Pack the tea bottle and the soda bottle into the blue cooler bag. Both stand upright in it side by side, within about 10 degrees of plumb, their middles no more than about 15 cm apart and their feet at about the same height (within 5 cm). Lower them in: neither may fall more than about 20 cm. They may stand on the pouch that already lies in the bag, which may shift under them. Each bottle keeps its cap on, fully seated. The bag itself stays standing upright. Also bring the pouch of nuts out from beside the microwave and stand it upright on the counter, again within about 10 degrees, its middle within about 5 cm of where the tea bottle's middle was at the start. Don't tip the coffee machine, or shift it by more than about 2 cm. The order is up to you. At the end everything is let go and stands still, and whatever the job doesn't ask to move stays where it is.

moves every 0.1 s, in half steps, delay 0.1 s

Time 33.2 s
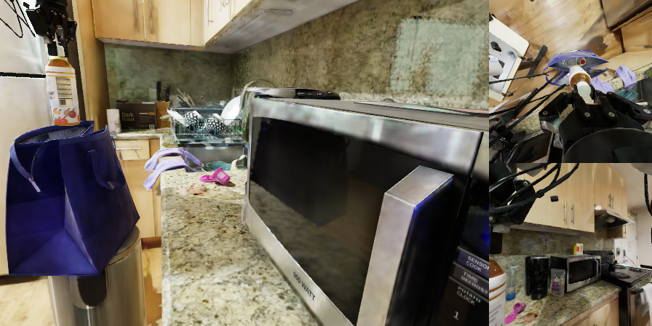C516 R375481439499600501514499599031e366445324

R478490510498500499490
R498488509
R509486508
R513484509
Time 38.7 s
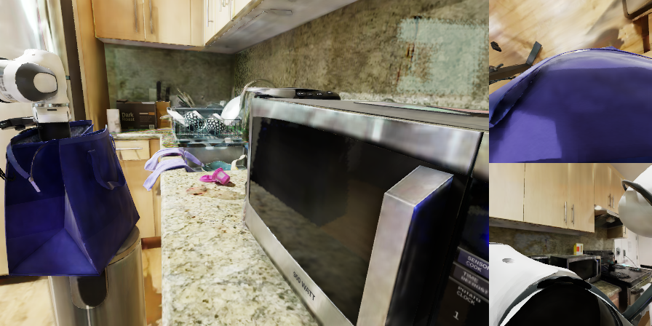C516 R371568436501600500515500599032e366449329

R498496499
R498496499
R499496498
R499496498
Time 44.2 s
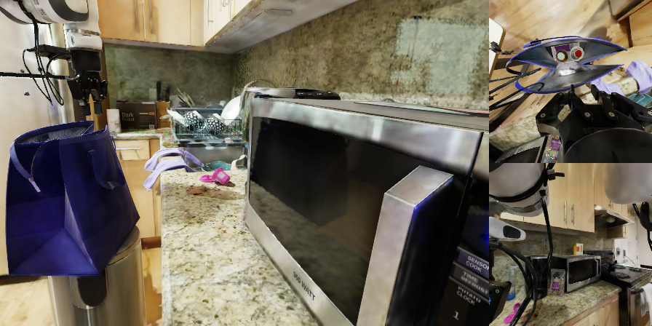C516 R391520450501600500514500599045e371452332

R584498459491482490500
R623494442490472486500
R649492431487468483500
R662492420484464482500
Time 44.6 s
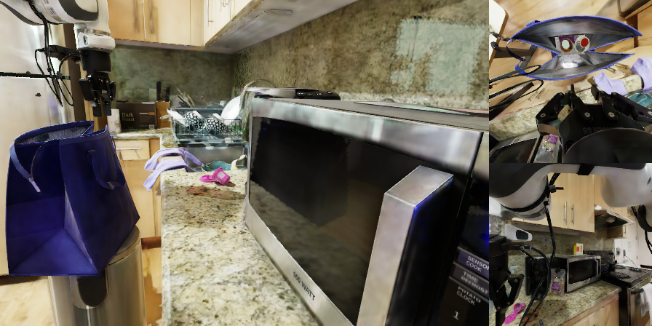C516 R406520445505600496504504600045e374452331

R665494416484462482500
R665496414482460480500
R662496412482460480500
R660494413482460480500
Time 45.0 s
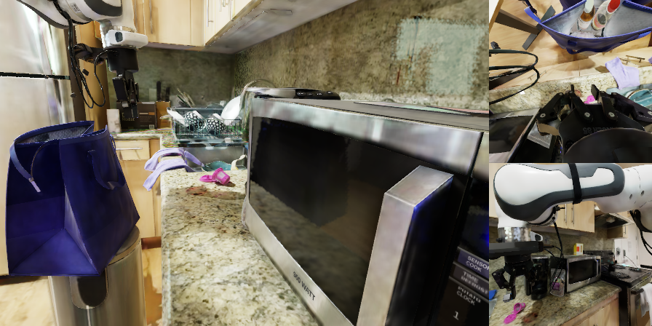C516 R432519434514598490486512598045e380451328

R659494415482458480500
R659494417484458480500
R661494421486458479500
R661496423486458479505
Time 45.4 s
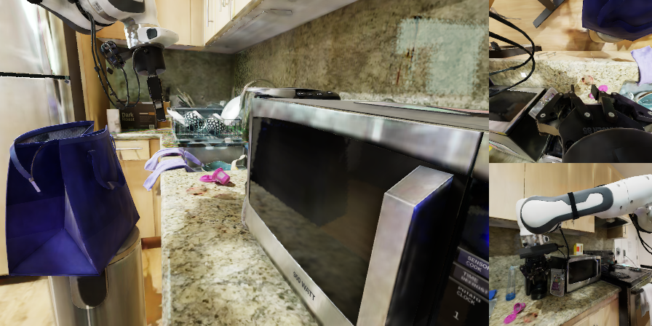C516 R457519422524596485470523593045e385451325

R661496423486458479505
R662496427484456480500
R663498431484456480500
R666504440484456480500
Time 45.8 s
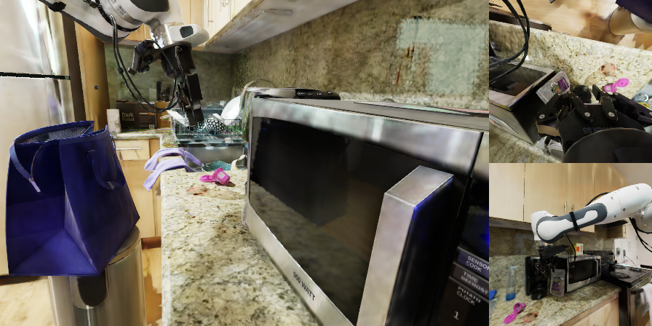C516 R481518410534592483455532583050e390451323

R669512450484456480500
R660520465484458480500
R650524478484460482500
R629520492487464483500
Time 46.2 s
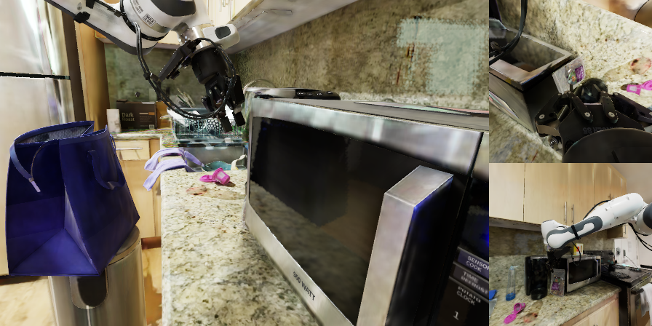C516 R504520401544589484443541571050e396453321

R611516504487468483500
R584508511492476486500
R563502515492480488500
R542496517495486489500
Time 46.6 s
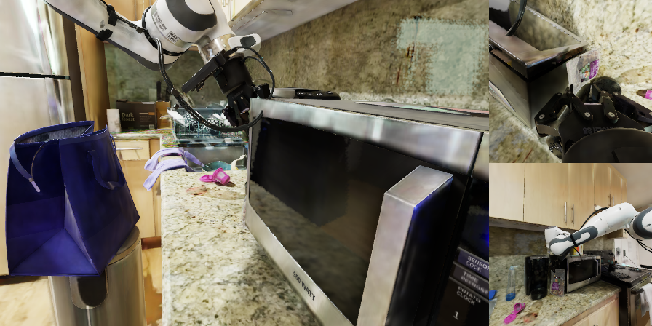C516 R517524399548586485437546562050e401458322

R530492517497490490500
R523492514497492490500
R520492513497492490500
R518494512498494492500
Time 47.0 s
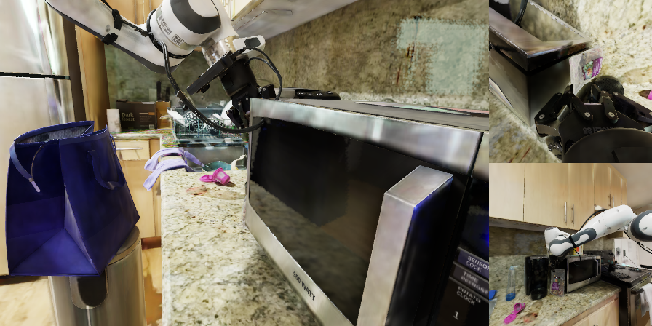C516 R518523399549586485436547561050e402459323

R518494512498494492500
R515496510498494492500
R510498507498496494500
R504500505
